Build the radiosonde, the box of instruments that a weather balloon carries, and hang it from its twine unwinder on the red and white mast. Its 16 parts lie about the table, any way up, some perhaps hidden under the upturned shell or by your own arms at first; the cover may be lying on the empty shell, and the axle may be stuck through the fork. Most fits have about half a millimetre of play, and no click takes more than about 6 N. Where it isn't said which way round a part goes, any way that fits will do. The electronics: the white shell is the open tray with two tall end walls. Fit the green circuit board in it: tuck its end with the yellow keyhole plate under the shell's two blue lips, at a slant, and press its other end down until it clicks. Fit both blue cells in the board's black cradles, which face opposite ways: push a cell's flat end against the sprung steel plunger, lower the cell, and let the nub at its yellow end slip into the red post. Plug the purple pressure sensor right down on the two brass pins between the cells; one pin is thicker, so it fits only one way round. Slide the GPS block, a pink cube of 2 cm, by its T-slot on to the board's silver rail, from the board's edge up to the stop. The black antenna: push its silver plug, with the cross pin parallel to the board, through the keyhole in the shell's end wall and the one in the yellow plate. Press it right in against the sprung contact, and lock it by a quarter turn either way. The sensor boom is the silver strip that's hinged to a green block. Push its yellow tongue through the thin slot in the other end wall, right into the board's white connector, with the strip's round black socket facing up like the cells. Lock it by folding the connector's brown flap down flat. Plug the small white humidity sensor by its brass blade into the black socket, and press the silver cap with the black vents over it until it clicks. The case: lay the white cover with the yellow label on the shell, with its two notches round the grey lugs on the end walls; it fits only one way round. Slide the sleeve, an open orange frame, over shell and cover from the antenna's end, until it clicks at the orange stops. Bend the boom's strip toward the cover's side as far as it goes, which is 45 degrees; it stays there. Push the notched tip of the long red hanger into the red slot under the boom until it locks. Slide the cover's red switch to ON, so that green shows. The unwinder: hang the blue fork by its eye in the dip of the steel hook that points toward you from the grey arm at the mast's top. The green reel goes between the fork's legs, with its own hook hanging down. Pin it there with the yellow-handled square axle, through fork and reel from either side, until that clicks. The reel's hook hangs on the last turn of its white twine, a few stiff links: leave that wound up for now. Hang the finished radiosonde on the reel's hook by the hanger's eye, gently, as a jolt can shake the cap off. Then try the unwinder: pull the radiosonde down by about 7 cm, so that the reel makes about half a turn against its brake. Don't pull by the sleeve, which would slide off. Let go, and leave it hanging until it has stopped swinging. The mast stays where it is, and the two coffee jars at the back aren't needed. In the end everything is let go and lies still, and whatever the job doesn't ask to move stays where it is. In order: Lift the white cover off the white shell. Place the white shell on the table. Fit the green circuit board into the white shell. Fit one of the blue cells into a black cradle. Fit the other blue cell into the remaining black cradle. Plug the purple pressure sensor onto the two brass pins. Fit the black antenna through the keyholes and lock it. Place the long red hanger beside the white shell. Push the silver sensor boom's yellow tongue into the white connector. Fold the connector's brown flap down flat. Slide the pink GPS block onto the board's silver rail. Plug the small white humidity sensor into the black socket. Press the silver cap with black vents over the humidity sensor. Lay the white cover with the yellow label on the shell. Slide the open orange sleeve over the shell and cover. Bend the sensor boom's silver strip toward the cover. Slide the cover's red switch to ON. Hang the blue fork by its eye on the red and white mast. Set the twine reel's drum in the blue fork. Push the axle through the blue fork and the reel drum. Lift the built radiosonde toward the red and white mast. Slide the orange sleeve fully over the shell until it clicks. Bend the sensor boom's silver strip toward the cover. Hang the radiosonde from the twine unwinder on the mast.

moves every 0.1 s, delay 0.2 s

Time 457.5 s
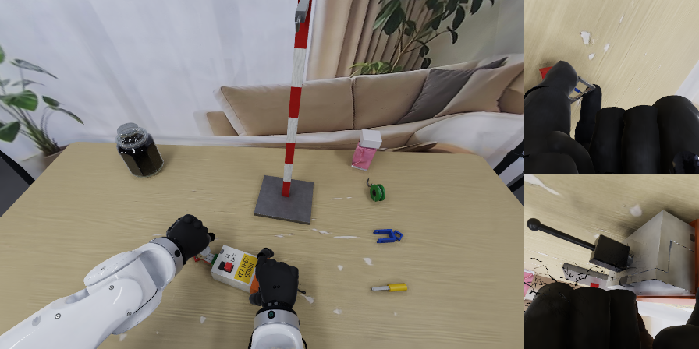C548 R504647301467586539461525411076e553596192 L453640319475597508536501593019e396581222

R499503499 L512492496506501515490
R499502499 L510496497503502509490
R499502499 L509497497503502508490
R500503499e495499496 L508497497504501510490
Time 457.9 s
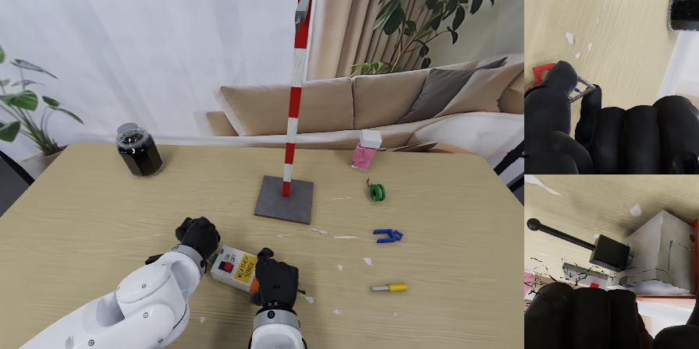C548 R503647301467586539461525411076e553596192 L456636318454587517535501594019e400584225

R500503499e494499496 L508497496503501510490
R499503499 L505501498499501500490
R499502499 L501506499496501491490
R499502499 L500506499496501491490
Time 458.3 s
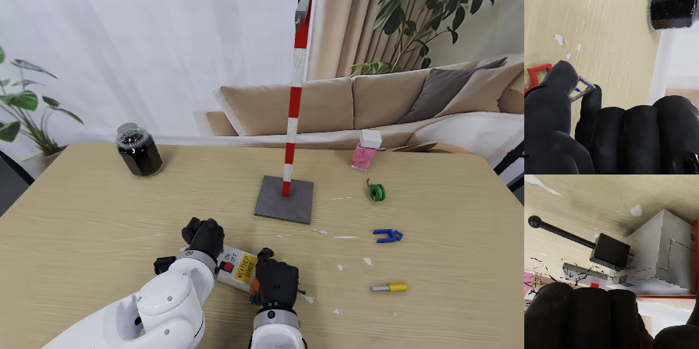C548 R504647301467586539461525411076e552596191 L457634318444580521536500593019e403585226

R500503498 L501503498498501496490
R500503498 L502502498
R500503499 L502502498
R500503499 L502502497
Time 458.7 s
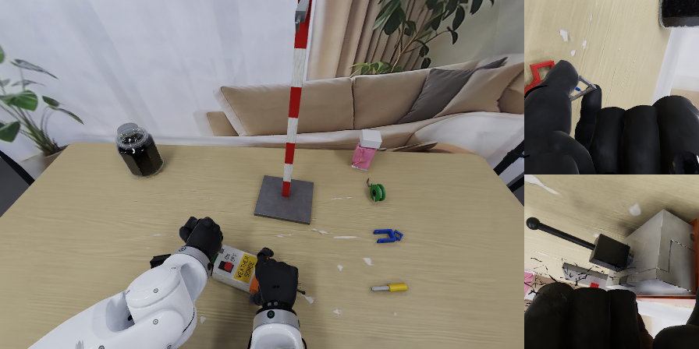C548 R503647301467586539461525411076e551596191 L457635318450585519536500593018e401584225

R500503498 L502502497
R500503498 L502502498
R500503499 L502502498
R500503499 L502503498
R501502498499500500522 L502503498
R501501498499500500522 L502502498
R504498496499500500518 L502502498
R507494495 L501502498
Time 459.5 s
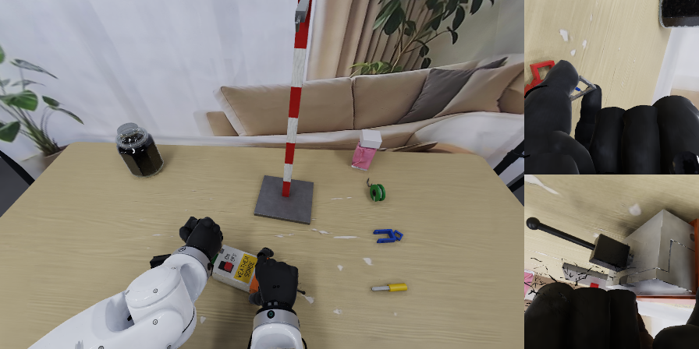C548 R503647301467586538461524411083e552596191 L457635318451585519536500593018e401584225

R510481492
R511468491
R506476495
R503490499
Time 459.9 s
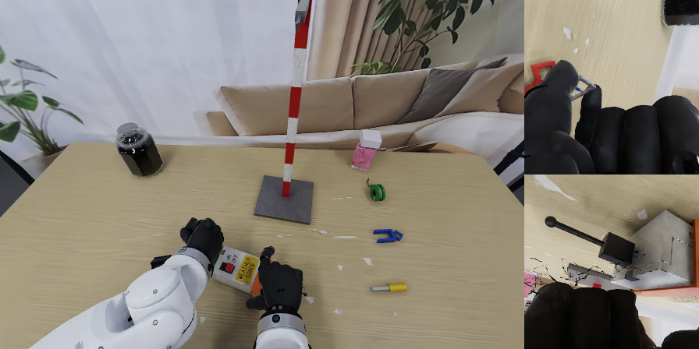C548 R506643298467587536461523411091e554595188 L457636318451585519537501593018e401584225

R502498501
R502498502
R502497502
R502497502
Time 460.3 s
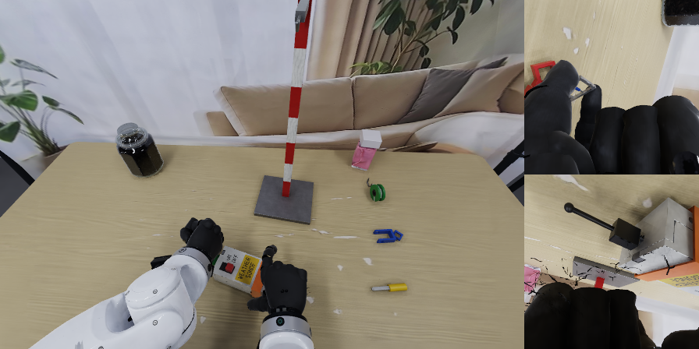C548 R506639297466587537461523411091e556594186 L457636318451585519537501593018e401584225

R502498502
hold
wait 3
R489485507502498507460
R477471514504495514460
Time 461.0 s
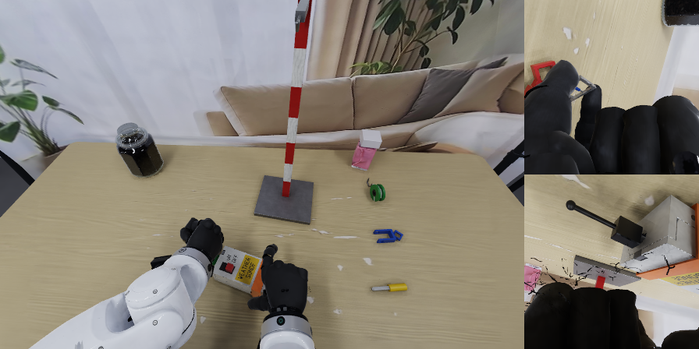C548 R507639297467587537461523411091e556594186 L457636317451585519537501593018e401584225

R472471518506494516461
R473480517505494516481
R484491511503497510493
R487498510502498508500
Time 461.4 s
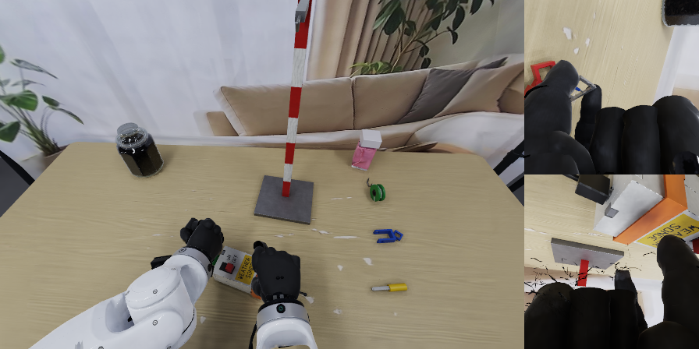C548 R498630302449577539463521409035e555595188 L457636317451585519537501593018e401584225

R483504510502496510500
R484504510503496509500
R491504507502498505500
R494506504501499503500
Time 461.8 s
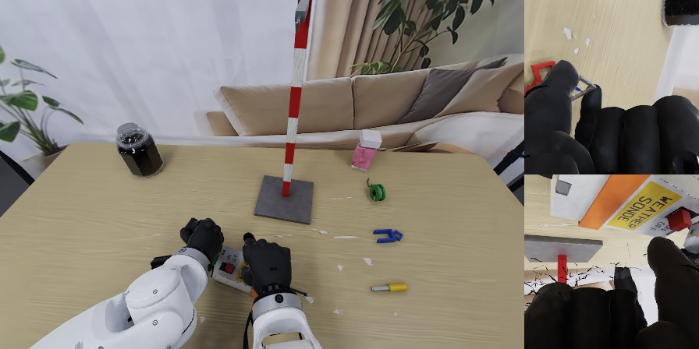C548 R491629306436567539465519408030e553596191 L457636317451585519537501593018e401584225

R495508503500499503500
R496509502
R496508502500500502500
R496507502501499502500
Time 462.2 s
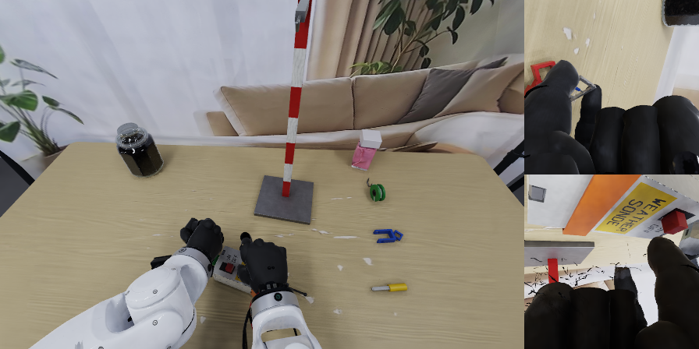C548 R489632307433563538465519408030e552596192 L457636317451585519537501593018e401584225

R496507502
R497507502500499502500
R497505501
R499503501
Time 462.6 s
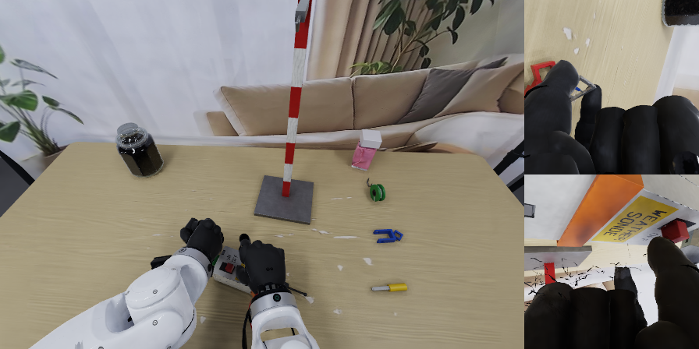C548 R488634308431561538466519408030e551596193 L457636317451585519537501593018e401584225

hold
hold
hold
R498502500
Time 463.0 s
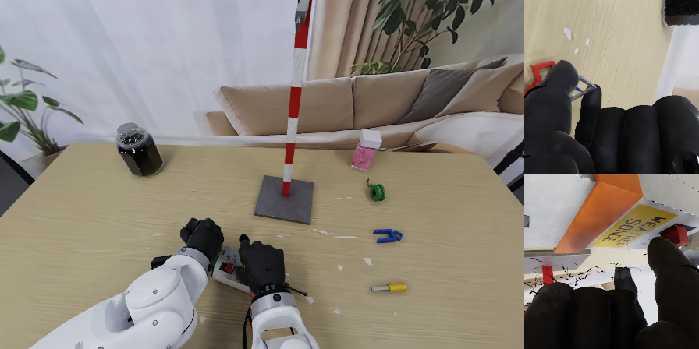C548 R487635308430561538466518408030e551596193 L457636317451585519537501593018e401584225

R496505500
R495505501500501499500
R494504501
R492502502
R492501502
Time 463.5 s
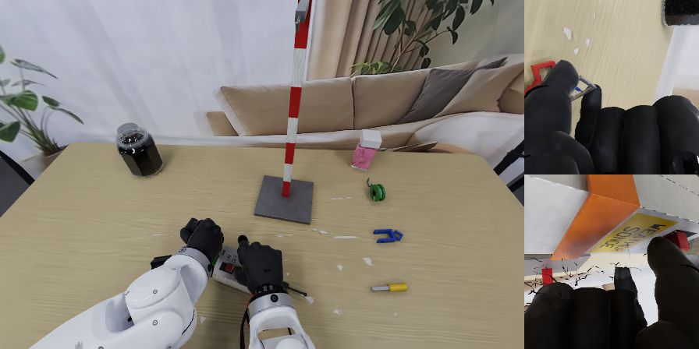C548 R486637309431561538465518408030e550596194 L457636317451585519537501593018e401584225

R492499502
R491499502
R491500502
R492500502
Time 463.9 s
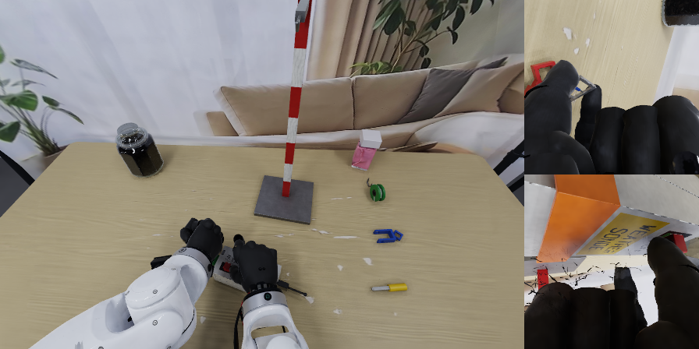C548 R484637310431561539465518408030e548597196 L457636317451585519537501593018e401584225

R493500502
R493500502
R494500501
R500500500
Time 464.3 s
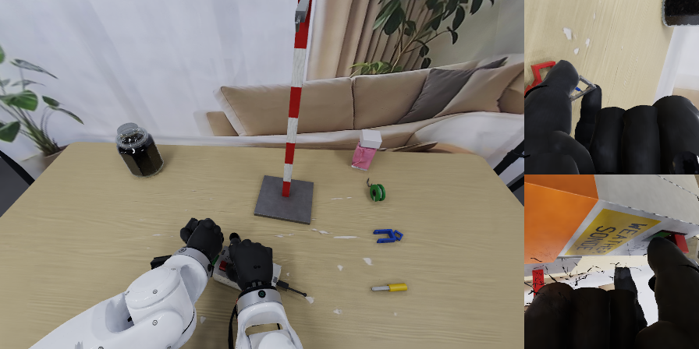C548 R482637311431561539465518408030e546597197 L457636318451585519537501593018e401584225

R500500500 L502501499
L502501499
hold
hold
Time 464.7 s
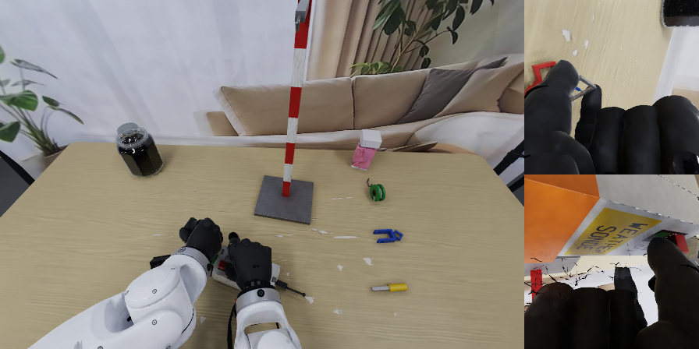C548 R481637311431561539465519408030e546597197 L457636318451585519536501593018e401584225

R505497498
R511493496
R510480495
R506469496
R501476498
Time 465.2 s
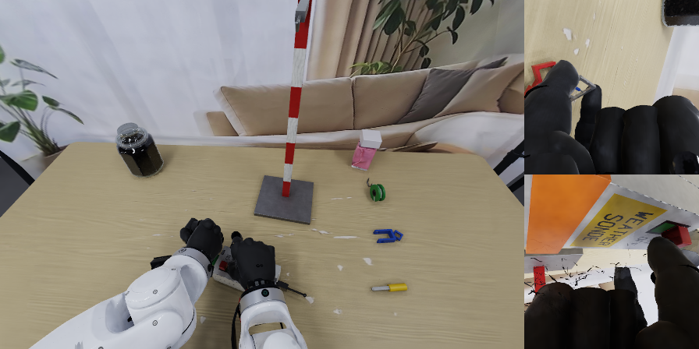C548 R484635310431561538465519408030e548597196 L457636317451585519537501593018e401584225

R500492499
R500502498
R500502498
R500502498
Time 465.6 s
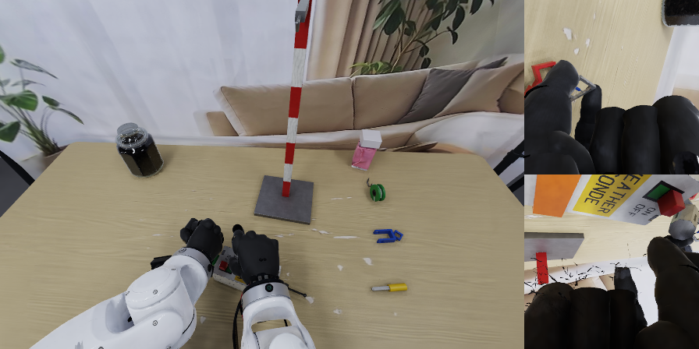C548 R484628310431561539465519408030e549597195 L457636317451585519537501593018e401584225

R500502498
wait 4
R514501503499499497514 L500500500500500500514
R529503506498498495514 L500499500500500500511
R539501510498498494508 L500499500500500500508
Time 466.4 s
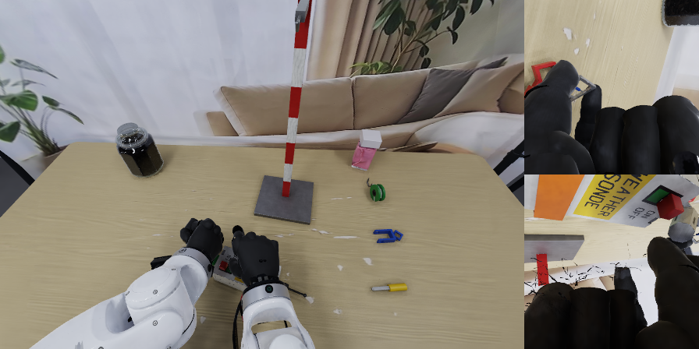C548 R484628310431561538465519408030e549596194 L457636317451585519537501593018e401584225

R524498508499499496500 L499498501
R524498509500498496500 L498498502500499500511
R529500509498497495500 L498498502500499500511
R540501512498498493500 L498497502501500500507
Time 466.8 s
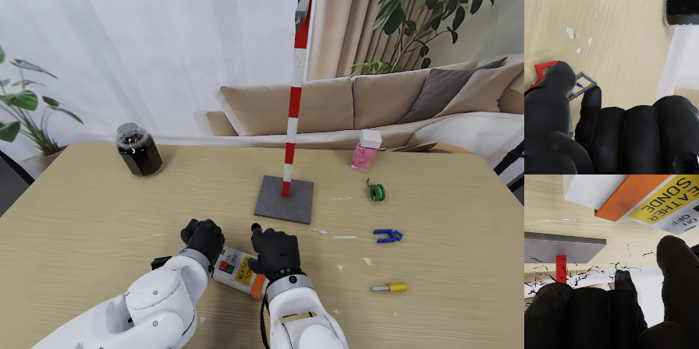C548 R496630311434568533470517406040e558596195 L458636317452586518537501593023e401584225

R523497508500498497500 L499498501
R524499508500498497500 L499498501
R530500508498497495500 L498498501
R540500511498498493500 L498498501
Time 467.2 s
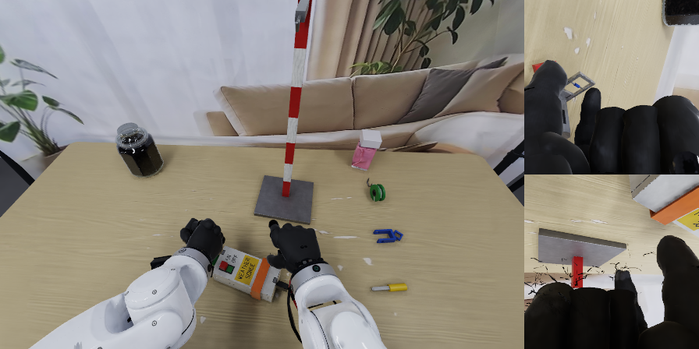C548 R507631314437573528475516404041e565596197 L457636317452586519537501593030e401584225

R524497509500499496500 L498499501
R523499508499498496500 L499499500
R529501508498497495500 L498499500
R540500512499497493500 L498498500
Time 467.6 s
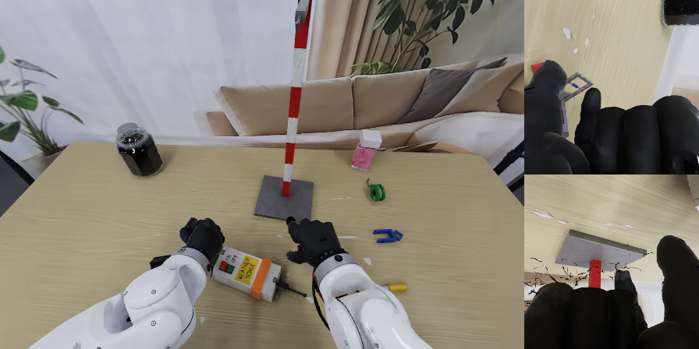C548 R518632316442578524479514403041e572594199 L457635317452586519537500593030e401584225

R524499508499498496500
R524500507499499496500 L501497500
R529501508498497495500 L502496499
R540501511498497494500 L502494500
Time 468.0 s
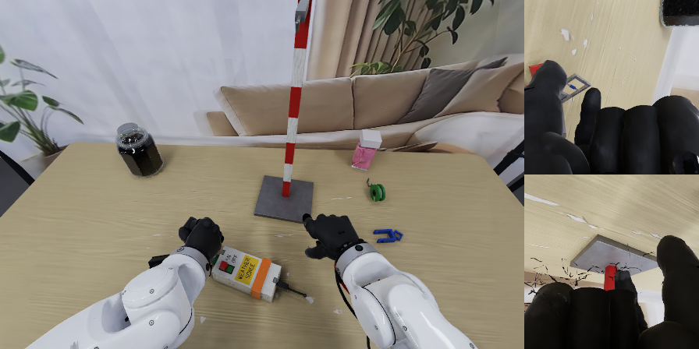C548 R529633318446582519484513402041e579592202 L457635317452585519537500593030e400584225

R525499508499499496500 L502496500
R525501507499499496500 L502495500
R529502508498497495500 L503495499
R540501511498498493500 L503493500
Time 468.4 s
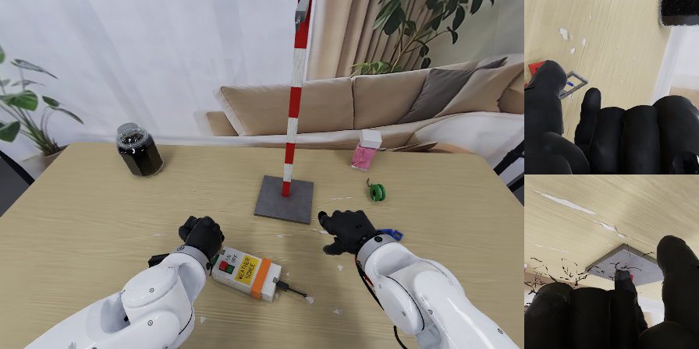C548 R540634321451586515489511401041e585590204 L457633317451585519537501593031e400584225

R524499508499499496500 L502495500
R524500508499498496500 L503495500
R530502508498497495500 L503495499
R540501511498498493500 L504493500
